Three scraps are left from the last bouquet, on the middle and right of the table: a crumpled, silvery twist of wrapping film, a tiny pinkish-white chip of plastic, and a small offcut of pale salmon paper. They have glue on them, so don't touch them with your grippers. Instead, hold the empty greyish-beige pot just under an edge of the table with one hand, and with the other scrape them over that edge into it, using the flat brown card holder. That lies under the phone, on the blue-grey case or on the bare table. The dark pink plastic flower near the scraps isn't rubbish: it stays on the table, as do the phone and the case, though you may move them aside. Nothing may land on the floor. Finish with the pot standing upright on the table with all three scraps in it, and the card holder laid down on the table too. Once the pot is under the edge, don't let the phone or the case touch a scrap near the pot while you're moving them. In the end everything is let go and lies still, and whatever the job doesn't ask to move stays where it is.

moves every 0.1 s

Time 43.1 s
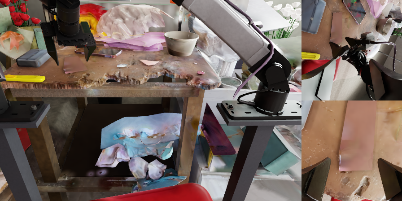C531 R436566416473581552589499546086 L401511416544568559558429539061

R502526501499500496500
R502518501499500497500
R502509501
R502506501
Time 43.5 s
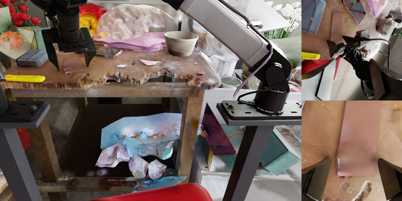C531 R436570416474581552589498546086 L401511416544568559558429539061

R503506500
R503506500
R503506500
R503506500
R503506499
R502505499
R502506499
R503505499
R504505498
